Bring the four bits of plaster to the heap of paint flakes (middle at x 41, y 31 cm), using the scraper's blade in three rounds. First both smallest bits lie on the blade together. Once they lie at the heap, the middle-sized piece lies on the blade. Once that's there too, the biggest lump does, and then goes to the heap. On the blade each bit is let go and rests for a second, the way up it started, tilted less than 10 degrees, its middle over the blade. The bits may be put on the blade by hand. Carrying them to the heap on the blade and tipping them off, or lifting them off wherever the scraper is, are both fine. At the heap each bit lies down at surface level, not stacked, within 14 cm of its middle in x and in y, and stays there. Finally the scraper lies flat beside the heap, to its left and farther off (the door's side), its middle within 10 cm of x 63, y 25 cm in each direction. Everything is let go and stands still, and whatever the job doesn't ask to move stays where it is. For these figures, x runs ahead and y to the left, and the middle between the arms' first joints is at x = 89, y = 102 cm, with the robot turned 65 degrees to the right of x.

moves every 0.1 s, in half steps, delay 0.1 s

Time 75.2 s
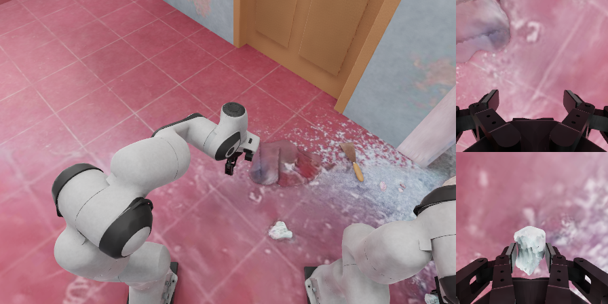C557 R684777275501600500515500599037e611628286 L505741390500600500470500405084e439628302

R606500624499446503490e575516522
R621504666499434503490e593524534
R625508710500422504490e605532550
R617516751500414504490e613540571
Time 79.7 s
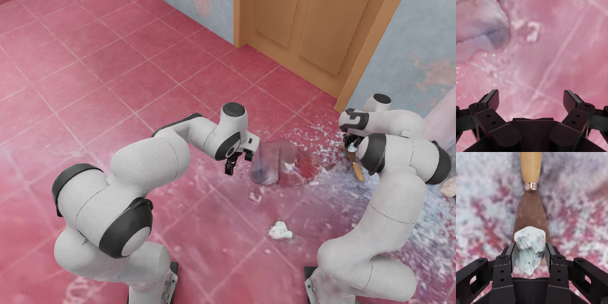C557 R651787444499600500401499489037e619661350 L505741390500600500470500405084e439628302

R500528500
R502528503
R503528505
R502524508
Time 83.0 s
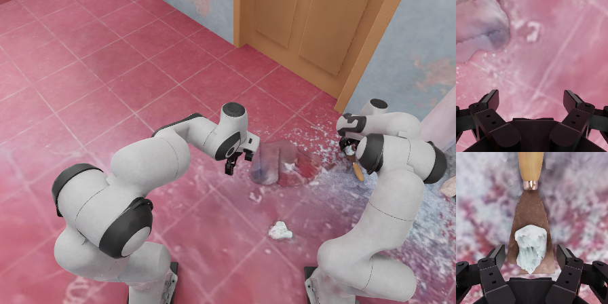C557 R651794444499600500401499489066e619664353 L505741390500600500470500405084e439628302

R500500500500500500460
R500500500500500500460
R500500500500500500460
R500500500500500500460
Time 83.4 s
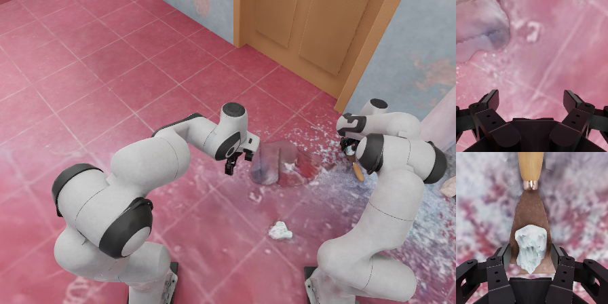C557 R651794444499600500401499489048e619664353 L505741390500600500470500405084e439628302

R500500500500500500460
R499500498500500500463
R500500500500500500463
R500500500500500500463
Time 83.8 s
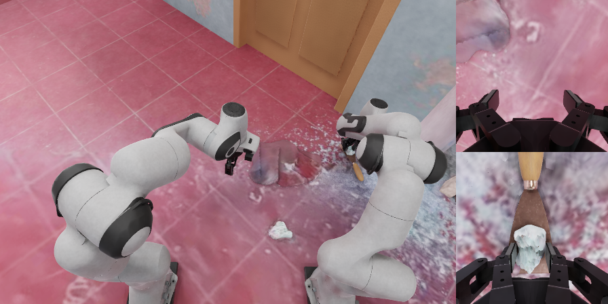C557 R651794444499600500401499489037e619664352 L505741390500600500470500405084e439628302

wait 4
R502480499
R502462496
R529442474
R554424450
R573432430
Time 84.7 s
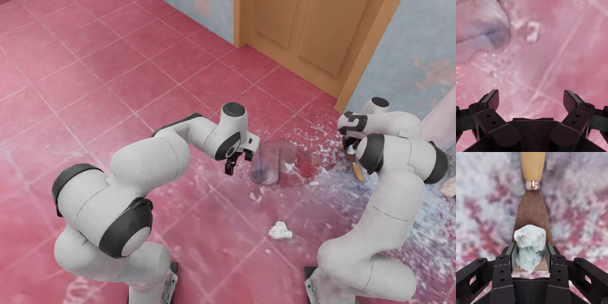C557 R654790444500600500401500489037e620662351 L505741390500600500470500405084e439628302

R578448416
R572468408
R540482429
R536490433
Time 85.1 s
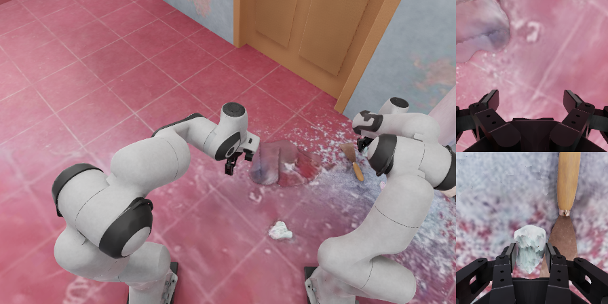C557 R667785435500600500401500490037e623658346 L505741390500600500470500405084e439628302

R537492435
R548492431
R537490444
R542498444
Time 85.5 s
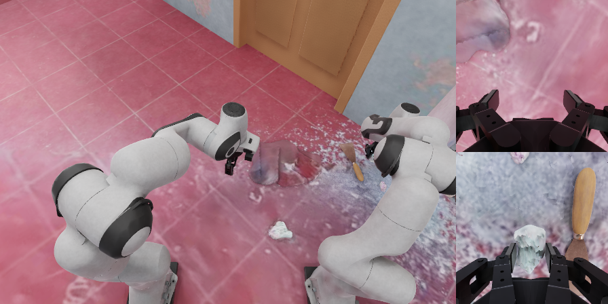C557 R675785426499600497401498490037e627656343 L505741390500600500470500405084e439628302

R544508445506498499490
R550516439506498499490
R543534446506498499490
R535550457506498499490
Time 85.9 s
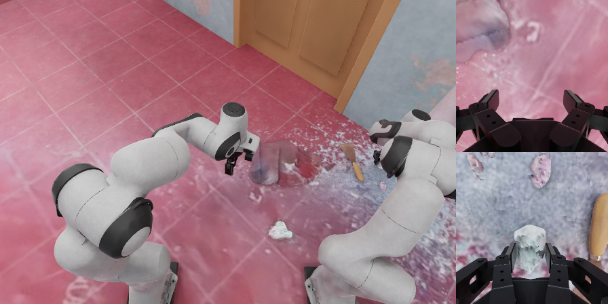C557 R683788418498600497401498489037e630657341 L505741390500600500470500405084e439628302

R517550477505500497490
R504546491505500497490
R496530500505498497490
R496514505507498496490
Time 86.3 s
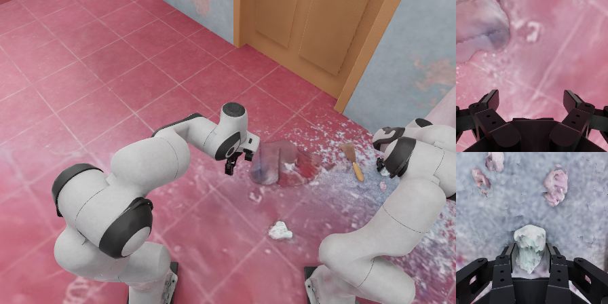C557 R686795414498600497401498490037e632658341 L505741390500600500470500405084e439628302

R497502506507498496529
R496502505505498497529
R495502503506498499529
R495502503506498499521
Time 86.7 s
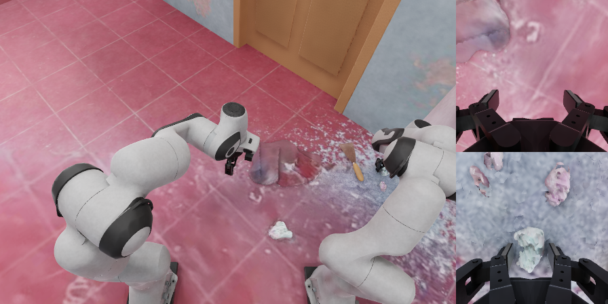C557 R686795415499600498401499489054e633659342 L505741390500600500470500405084e439628302

R494502501504500500512
R495502499
R496498498
R499496498
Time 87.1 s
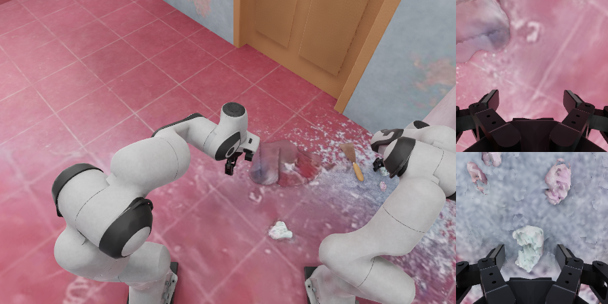C557 R685796415499600500401499489066e633659342 L505741390500600500470500405084e439628302

R499496498
R499494498
R499496498
R499496498
R499496498
R499476498
R501456497
R500414496
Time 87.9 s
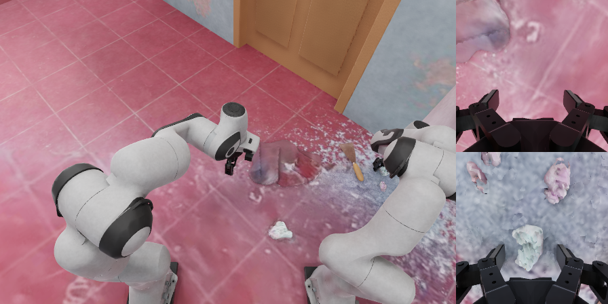C557 R686794416500600501401500489066e632657340 L505741390500600500470500405084e439628302

R499380494
R494354490497500502517
R493342488497500502517
R491366484497500502515
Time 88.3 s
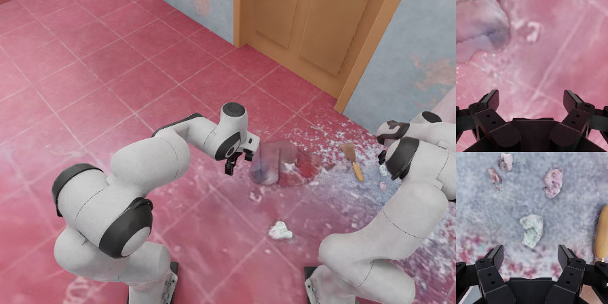C557 R686775417500600502401500489079e628650335 L505741390500600500470500405084e439628302

R492396482494500501506
R492444482494500501500
R494480482494500501500
R496502486492500502500
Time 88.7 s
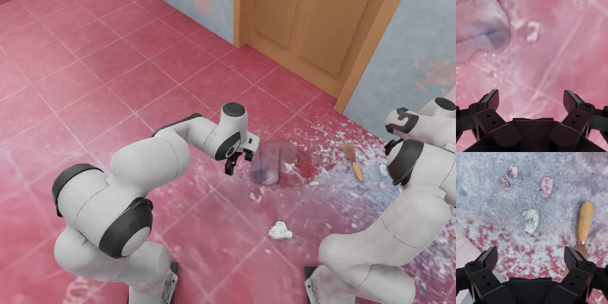C557 R686761417500600503401501489085e624644329 L505741390500600500470500405084e439628302

R497510488492500502500
R498508489494500501500
R500504493494500501500
R503504494
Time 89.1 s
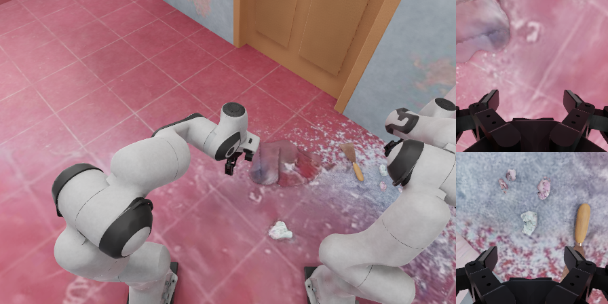C557 R685762416499600502401500489085e624643329 L505741390500600500470500405084e439628302

R505502497
R507500500
R508500502
R509500504
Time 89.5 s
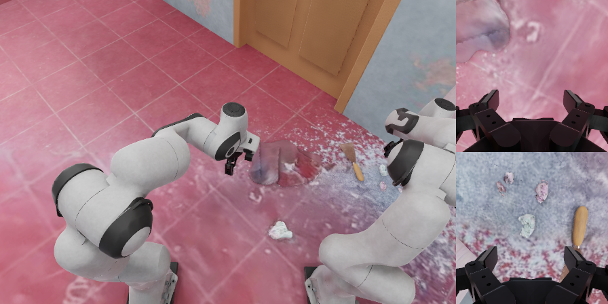C557 R684762415499600501401499489085e624643329 L505741390500600500470500405084e439628302

R507500505
R506500506
R503502505
R500504504
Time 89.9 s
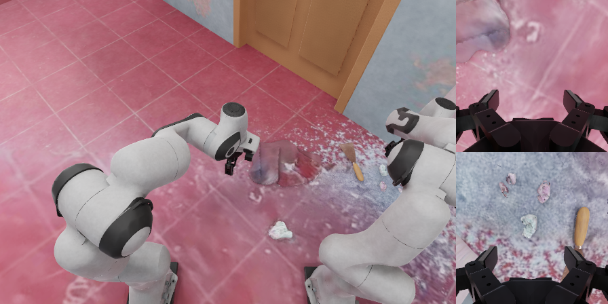C557 R685762415499600500401499489085e624644329 L505741390500600500470500405084e439628302

hold
hold
hold
hold
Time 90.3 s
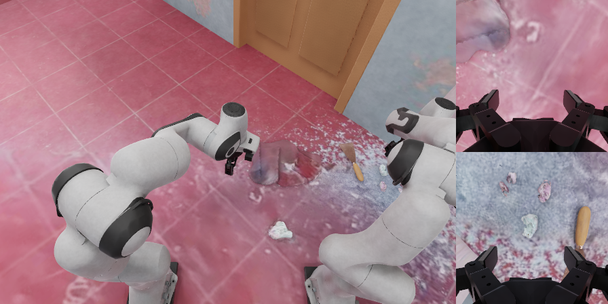C557 R685763415499600500401499489085e624644330 L505741390500600500470500405084e439628302

hold
hold
hold
hold
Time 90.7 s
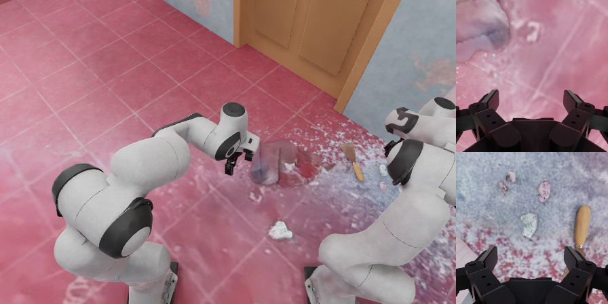C557 R685763416499600500401499489085e624644330 L505741390500600500470500405084e439628302

hold
hold
hold
hold
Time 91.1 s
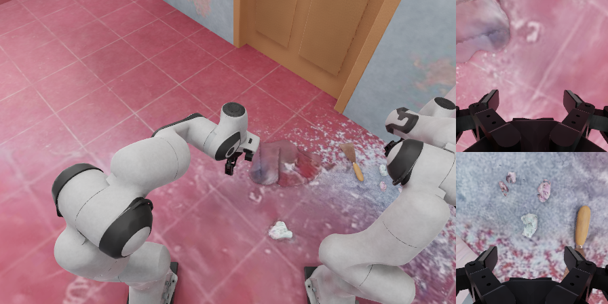C557 R685763415499600500401499489085e624644330 L505741390500600500470500405084e439628302

hold
hold
hold
hold
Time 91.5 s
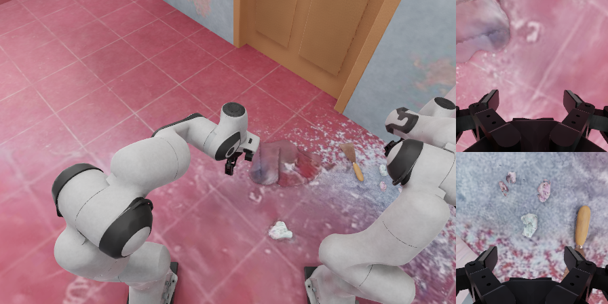C557 R685763416499600500401499489085e624644330 L505741390500600500470500405084e439628302

hold
hold
hold
hold
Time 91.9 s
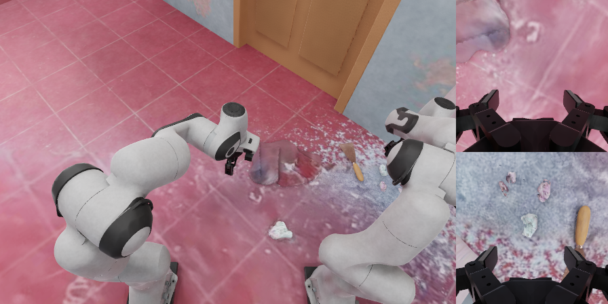C557 R685763415499600500401499489085e624644330 L505741390500600500470500405084e439628302

done
